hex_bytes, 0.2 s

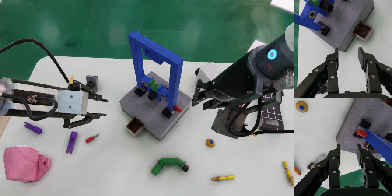R 138 462 235, -22 96 19, -94 -27 23, 29. L -144 469 232, 56 78 28, -8 39 -92, 36. Camera 651, -3 87 49, 100 3 0

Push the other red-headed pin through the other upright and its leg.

7F47C37D97E47F29C9AE17128C884475B71B693A29
